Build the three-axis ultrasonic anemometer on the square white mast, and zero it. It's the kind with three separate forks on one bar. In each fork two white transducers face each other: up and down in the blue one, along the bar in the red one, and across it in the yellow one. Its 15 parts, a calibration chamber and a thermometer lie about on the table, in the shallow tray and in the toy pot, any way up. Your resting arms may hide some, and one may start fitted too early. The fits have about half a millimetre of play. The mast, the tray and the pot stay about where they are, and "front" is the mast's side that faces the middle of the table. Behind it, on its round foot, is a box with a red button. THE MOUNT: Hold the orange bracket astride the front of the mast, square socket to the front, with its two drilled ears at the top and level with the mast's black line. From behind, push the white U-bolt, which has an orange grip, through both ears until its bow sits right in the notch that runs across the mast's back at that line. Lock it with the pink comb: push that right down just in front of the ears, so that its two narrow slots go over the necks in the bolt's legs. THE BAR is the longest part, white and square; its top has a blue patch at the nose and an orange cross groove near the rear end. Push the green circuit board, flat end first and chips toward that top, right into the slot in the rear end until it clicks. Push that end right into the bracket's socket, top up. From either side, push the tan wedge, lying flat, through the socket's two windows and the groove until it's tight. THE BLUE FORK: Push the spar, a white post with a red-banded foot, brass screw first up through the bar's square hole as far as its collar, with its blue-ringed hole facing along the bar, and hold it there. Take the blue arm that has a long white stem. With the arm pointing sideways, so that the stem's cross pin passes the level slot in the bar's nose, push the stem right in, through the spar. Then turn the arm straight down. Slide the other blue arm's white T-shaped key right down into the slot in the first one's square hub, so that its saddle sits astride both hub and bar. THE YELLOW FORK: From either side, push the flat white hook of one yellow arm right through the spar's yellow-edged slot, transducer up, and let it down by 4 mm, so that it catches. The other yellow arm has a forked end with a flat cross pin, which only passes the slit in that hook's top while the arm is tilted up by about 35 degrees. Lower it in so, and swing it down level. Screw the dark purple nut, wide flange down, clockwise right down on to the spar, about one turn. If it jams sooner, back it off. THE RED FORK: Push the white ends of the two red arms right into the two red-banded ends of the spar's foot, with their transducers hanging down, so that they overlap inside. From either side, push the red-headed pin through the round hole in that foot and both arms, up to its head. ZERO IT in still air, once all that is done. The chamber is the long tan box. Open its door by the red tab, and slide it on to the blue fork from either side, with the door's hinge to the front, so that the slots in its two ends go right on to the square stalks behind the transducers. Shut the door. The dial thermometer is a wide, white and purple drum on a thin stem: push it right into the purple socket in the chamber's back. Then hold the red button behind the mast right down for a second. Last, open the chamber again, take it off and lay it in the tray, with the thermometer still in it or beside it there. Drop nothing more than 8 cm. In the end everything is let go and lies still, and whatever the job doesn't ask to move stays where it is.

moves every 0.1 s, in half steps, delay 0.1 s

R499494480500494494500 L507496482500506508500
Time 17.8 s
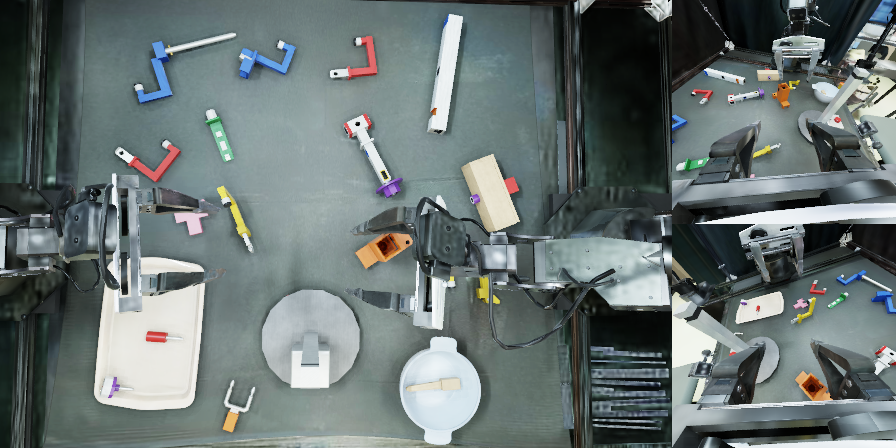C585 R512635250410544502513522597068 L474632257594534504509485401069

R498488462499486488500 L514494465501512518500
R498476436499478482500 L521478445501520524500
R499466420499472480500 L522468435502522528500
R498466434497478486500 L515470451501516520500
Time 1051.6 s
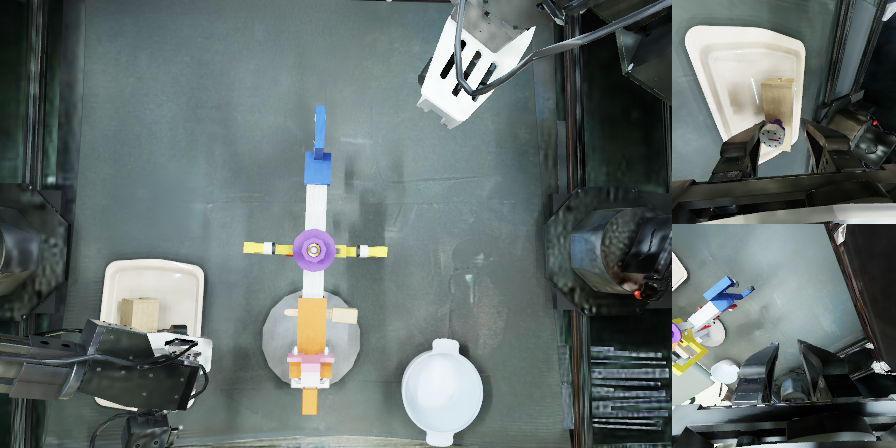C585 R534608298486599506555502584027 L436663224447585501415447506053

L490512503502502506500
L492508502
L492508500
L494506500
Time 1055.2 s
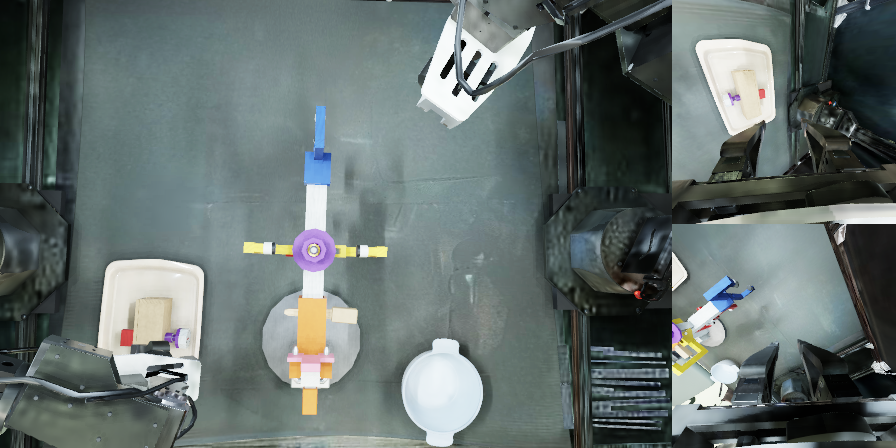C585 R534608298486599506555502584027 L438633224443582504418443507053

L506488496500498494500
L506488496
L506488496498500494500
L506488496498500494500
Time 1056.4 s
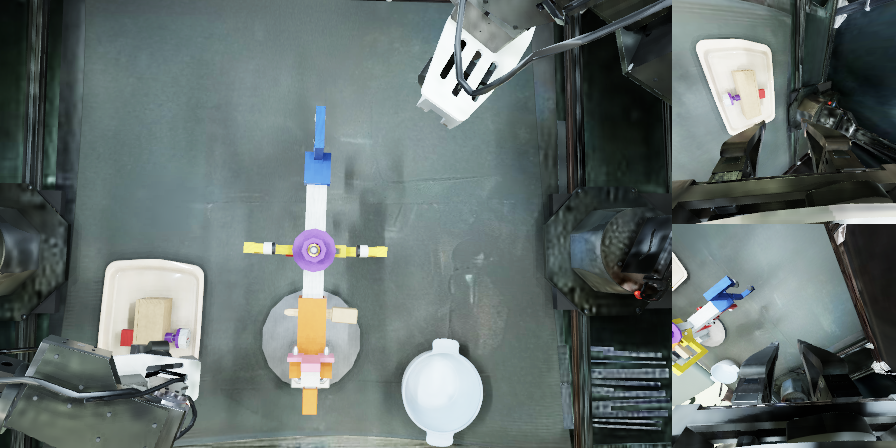C585 R534608298486599506555502584027 L438633224443582504418443506053

L506490496498500494500
L506488496498500494500
L506488496
L506488496
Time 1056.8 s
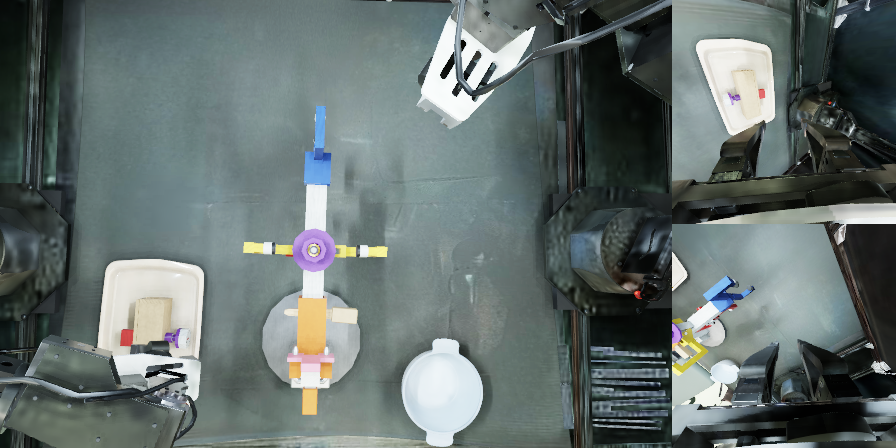C585 R534608298486599506555502584027 L438633224443582504418443506053

L506488496498500494500
L506488496498500494500
L506490496498500494500
done
